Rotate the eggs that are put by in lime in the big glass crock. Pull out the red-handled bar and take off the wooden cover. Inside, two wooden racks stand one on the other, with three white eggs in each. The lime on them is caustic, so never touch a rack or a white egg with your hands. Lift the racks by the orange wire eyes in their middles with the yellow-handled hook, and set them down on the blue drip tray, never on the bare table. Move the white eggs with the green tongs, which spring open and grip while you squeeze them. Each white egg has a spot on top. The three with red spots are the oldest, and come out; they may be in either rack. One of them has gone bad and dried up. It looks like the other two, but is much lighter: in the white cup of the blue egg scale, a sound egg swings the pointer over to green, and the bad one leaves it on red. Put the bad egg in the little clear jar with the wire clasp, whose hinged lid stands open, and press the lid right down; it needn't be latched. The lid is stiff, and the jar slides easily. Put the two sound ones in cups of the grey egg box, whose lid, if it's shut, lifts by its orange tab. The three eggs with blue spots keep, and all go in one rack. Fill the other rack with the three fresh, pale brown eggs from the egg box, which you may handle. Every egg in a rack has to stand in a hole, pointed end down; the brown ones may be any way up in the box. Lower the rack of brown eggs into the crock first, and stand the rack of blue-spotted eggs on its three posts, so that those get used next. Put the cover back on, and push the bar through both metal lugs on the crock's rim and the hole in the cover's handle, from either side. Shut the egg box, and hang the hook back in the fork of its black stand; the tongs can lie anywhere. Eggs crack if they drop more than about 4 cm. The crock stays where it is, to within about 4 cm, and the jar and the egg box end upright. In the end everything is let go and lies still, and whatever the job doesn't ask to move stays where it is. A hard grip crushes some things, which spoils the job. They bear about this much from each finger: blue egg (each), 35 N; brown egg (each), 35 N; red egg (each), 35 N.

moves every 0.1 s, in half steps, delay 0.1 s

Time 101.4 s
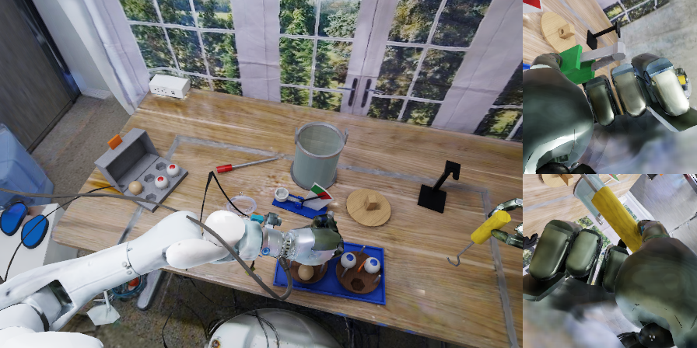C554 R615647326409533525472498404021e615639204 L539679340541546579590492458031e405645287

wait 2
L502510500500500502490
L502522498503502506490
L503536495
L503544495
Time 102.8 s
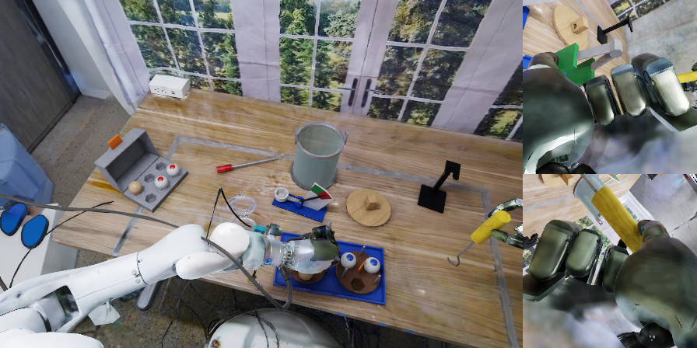C554 R615647326409533525472498404021e615639204 L539691340540545579590495457040e406647285

hold
hold
hold
L500490500
L498480502
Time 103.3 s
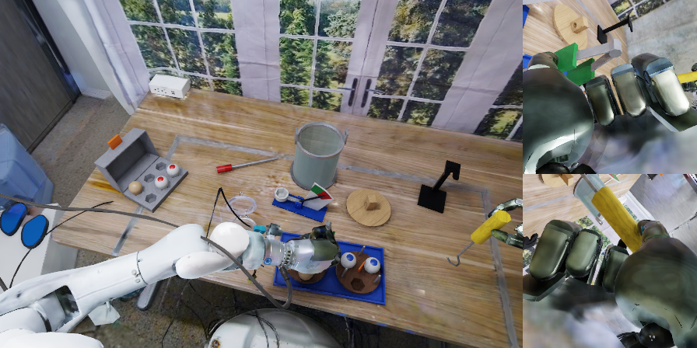C554 R615647326409533525472498404021e615639204 L539691340540546579590495457041e406647286

L499446504
L497422507504498499500
L490414510506482499500
L481424508504468499500
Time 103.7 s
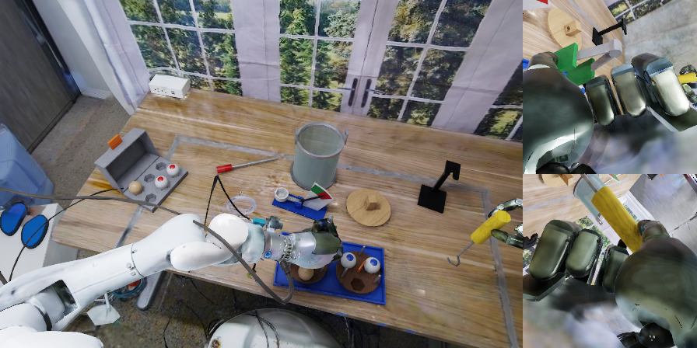C554 R615647326409533525472498404021e615639204 L538682340537547580592495460041e406646287

L473444499502460500500
L465460497502456500500
L458486496500456498500
L456506496500456498500
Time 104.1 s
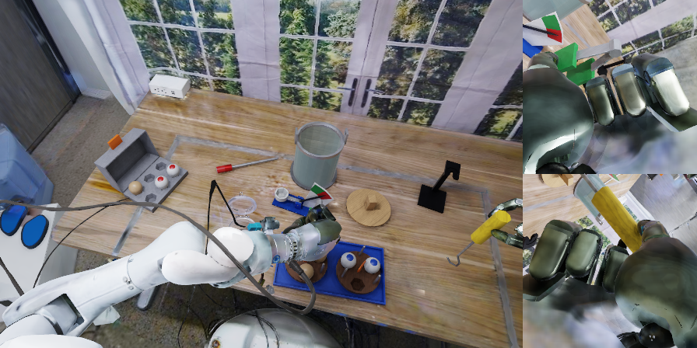C554 R615647326409533525472498404021e615639204 L531672342511545589599496490041e410652283

L462530493498458500500
L477542488498462498500
L491540485496474499500
L495534485496484501500e517514481
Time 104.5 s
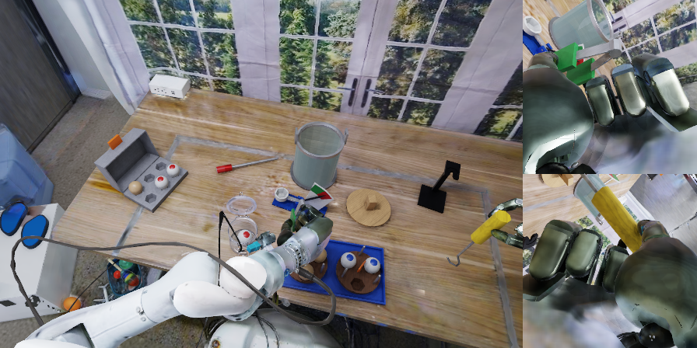C554 R615647326409533525472498404021e615639204 L524674344486543589598495518041e416660273

L499516492498492500500e503504495
L501508494
hold
hold
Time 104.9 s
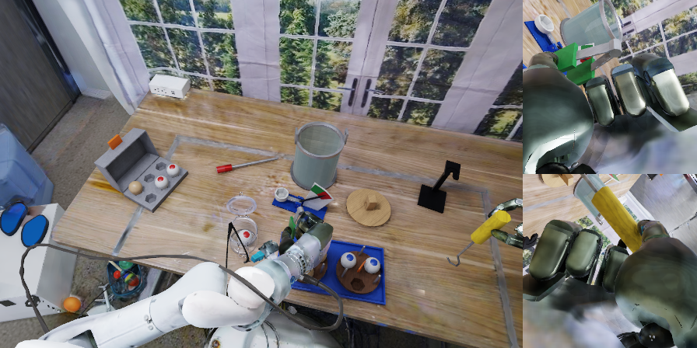C554 R615647326409533525472498404021e615639204 L523679342480545587597496524041e418662271

hold
L498510500504500497500
L498522500507500495500
L497548493504500497500
L500558488502502500500
L502554489
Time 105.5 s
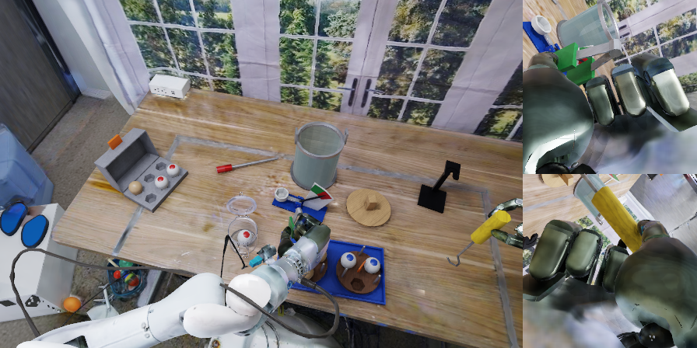C554 R615647326409533525472498404021e615639204 L523681343481542589596491525041e415661269

L502548489
L503536493
L503530493
L501516496498500500460
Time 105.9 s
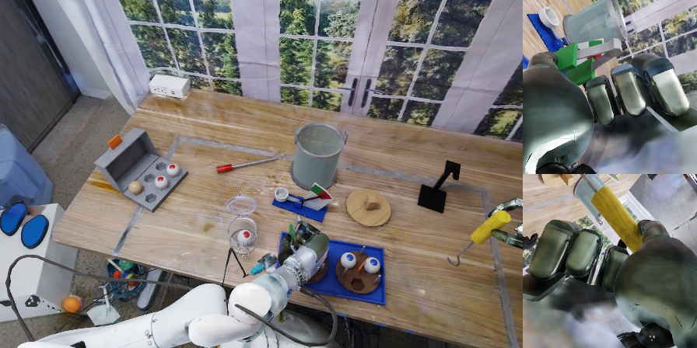C554 R615647326409533525472498404021e615639204 L524689343482541589597491524041e414661266

L501508496498500500460
L501502496498500500471
L501500496500500500471
L502490498500500500471
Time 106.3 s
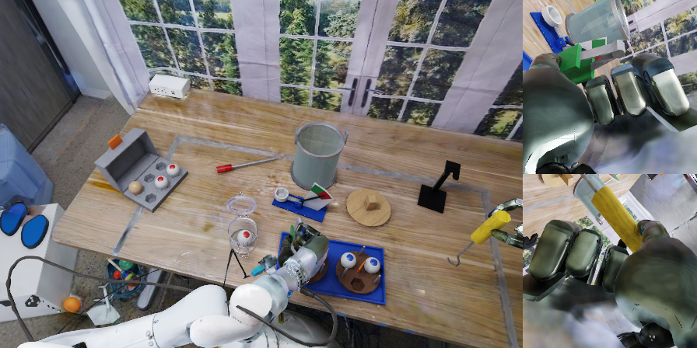C554 R615647326409533525472498404021e615639204 L524691342481542589597492524032e414661266

L501482496
L502474498
L502468502
L501478504
